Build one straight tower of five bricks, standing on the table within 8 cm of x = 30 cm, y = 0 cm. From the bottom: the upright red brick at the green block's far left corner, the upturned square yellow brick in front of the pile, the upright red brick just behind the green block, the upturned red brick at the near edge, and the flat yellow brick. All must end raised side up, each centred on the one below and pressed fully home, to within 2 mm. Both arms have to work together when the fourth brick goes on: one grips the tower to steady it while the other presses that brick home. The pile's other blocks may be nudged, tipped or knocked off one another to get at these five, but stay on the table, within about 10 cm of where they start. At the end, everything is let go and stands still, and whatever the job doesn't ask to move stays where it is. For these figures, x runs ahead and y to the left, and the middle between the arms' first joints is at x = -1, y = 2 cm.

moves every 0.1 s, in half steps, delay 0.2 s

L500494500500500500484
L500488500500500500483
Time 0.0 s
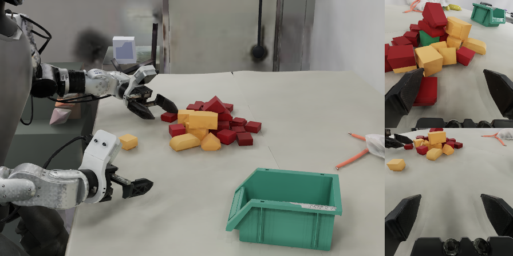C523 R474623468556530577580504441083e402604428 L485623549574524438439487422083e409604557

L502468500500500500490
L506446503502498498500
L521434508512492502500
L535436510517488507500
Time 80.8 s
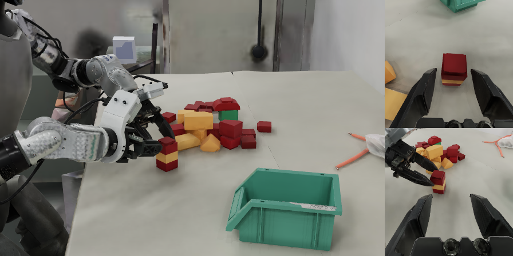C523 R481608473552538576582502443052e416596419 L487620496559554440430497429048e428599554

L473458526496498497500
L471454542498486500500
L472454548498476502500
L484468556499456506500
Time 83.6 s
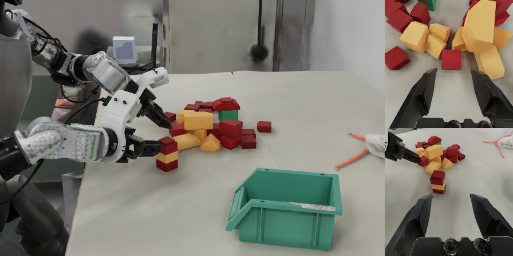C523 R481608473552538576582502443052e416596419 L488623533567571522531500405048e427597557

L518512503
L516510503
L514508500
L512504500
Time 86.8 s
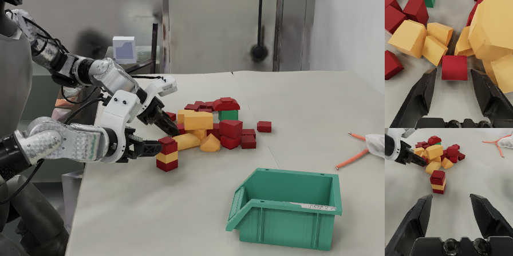C523 R481608473552538576582502443052e416596419 L491628535567571522532500405048e427597556

L502494498498500498466
L502494498500500498471
L502496498500500498471
L502496498500500498470
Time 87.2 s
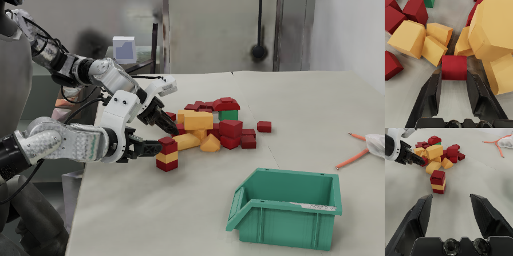C523 R481608473552538576582502443052e416596419 L491628534567571522531500405031e427597556

L502496498
L503496496
L497496495
L493494495
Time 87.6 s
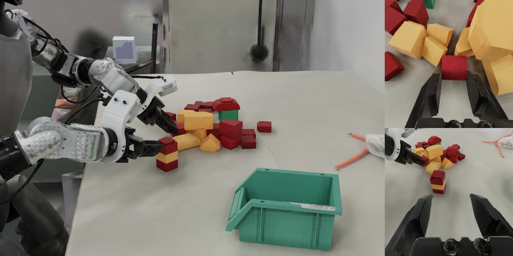C523 R481608473552538576582502443052e416596419 L491628535567571522531500405031e427597557

L483486491498500498490
L475482492499498496490
L479462492
R502500502502500502500 L487442494
R503496507509498510500 L495430493499504492490
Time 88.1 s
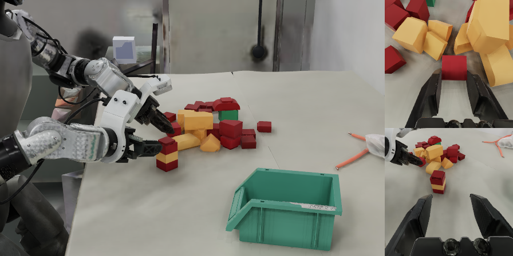C523 R481608473552538576582502443052e416596420 L488625533568570523532500405031e426597557

R502494513516496515500 L498428489500510488490
R500490522530492527500 L501440484500520478490
R501486529541488535500 L502452478501528472490
R503480539553484548500 L503458472501538458490
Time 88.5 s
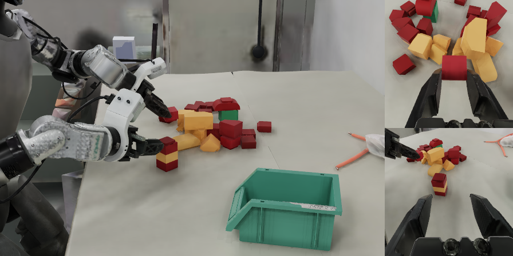C523 R482606475546534582583516447052e420597421 L487614532575564518525498403031e425595560

R502478545561480557500 L505454468503544446490
R503474551570478567500 L507444461503554434490
R503472553575476572500 L510432453505562424490
R503468555579474574500 L509426449506568416490
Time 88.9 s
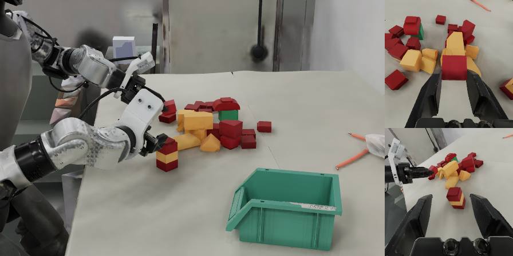C523 R483602482531517593578552465052e427599426 L487610528590544499502495400031e418594563

R503466555579474574500 L505426446507570414490
R503466551575474570500 L501432449507570414490
R504468547570476565500 L496436451506568416490
R503472541562480555500 L493448456507564424490
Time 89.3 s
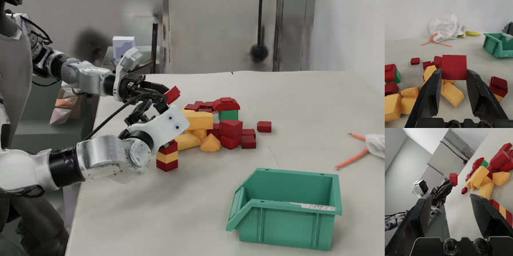C523 R485597491519482596549587507052e435602436 L489598519592498461462506408031e412596564

R502472535553482546500 L490454462508558430490
R502476527541486533500 L491466470506548442490
R503476521530488523500 L492474478504540452490
R500482514520492514500 L494482487504530466490
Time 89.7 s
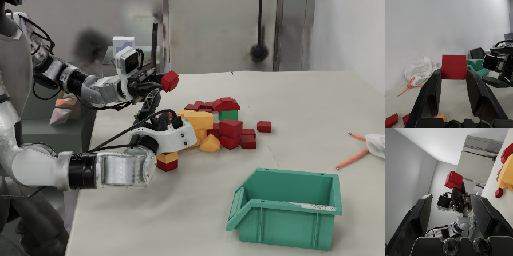C523 R486593497520457588521590539052e438604444 L488589510563465431438531428031e418600558

R498484510513494506500 L499484496500520476490
R497488508508496501500 L500490500498510487490e520506477
R497488508504496499500 L502492502495506493490
R497488508504496499500 L503490507
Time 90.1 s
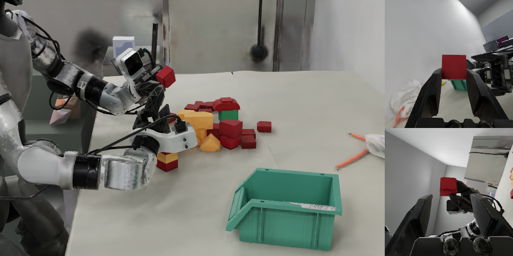C523 R486593498522452585514588546052e439604446 L487587507545458421434544439031e426601553

R497488508504496499500 L505492507
R497488508504496499500 L503490505
R495488507504496499500 L503490505
R495486507505496497500 L503490505
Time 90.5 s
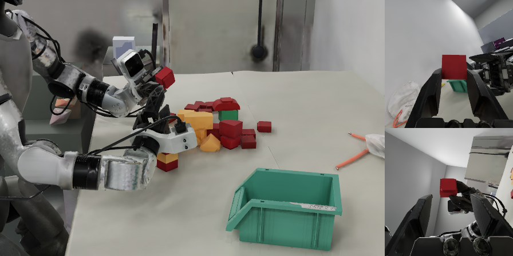C523 R486593498522452585514588546052e439604446 L487587507543458420434545440031e427602551

R497490506 L503490505
R497492506 L503490505
R497494508 L503488505
R495498507 L504488503
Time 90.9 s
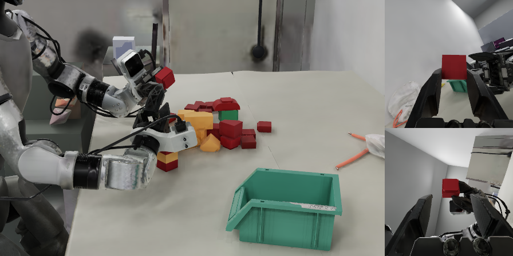C523 R486591498521450584514587548052e439604447 L487587508543458420434545440031e427602551

R495496507 L504488503
R497496508 L504488503
R497496508 L504488503
R495496505 L504490503
R495496505 L504490503
R497496506 L502494502
R497496506 L502496502
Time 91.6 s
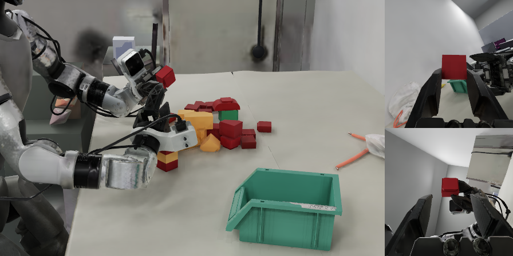C523 R486592498521450584514587548052e439604447 L487587508543456421434544439031e427602551

R495496505 L502496502
R495496507 L502496502
R495496507
R497496506
R497496506
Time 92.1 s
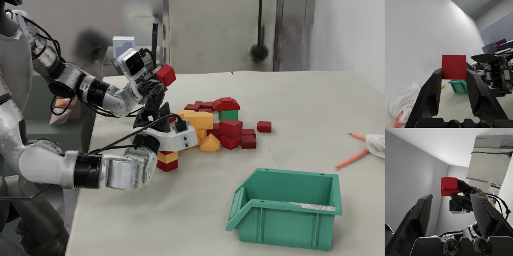C523 R486592498521450584514587548052e439604447 L487586508543456422434544439031e427602551

R495496505
R495496505
R495496505
R497496506
R497496506
R497498506
R496492511498496500500
R497490518
R497478530500494498500
R499470538500494498500
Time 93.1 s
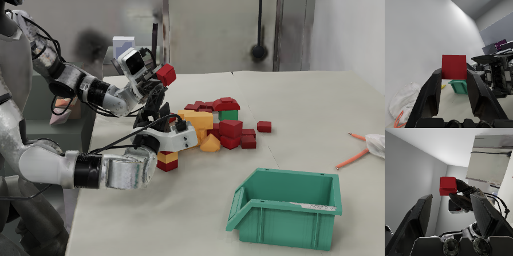C523 R486592499521452585513588546052e439604447 L487586508543456422434544439031e427602551

R500470536
R501474531
R501476529
R501476531
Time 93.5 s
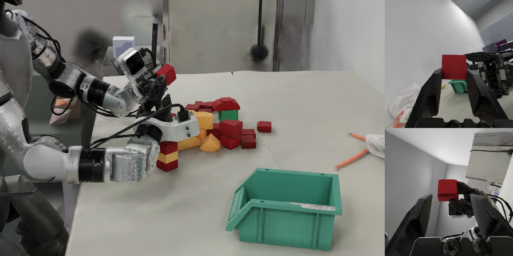C523 R487589505520452586512588546052e440604450 L487586508543456422434544439031e427602551

R502476527
R500480522
R499482518
R498486514
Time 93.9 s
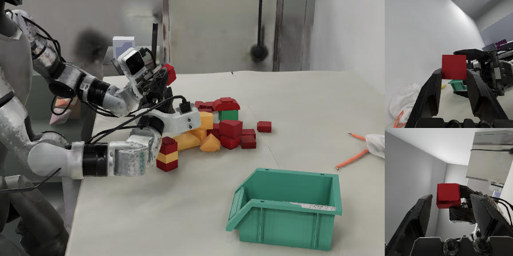C523 R487586508520452586512588546052e441604453 L487586508543456422434544439031e427602551

R496488510
R497490508
R497490508
R495490507
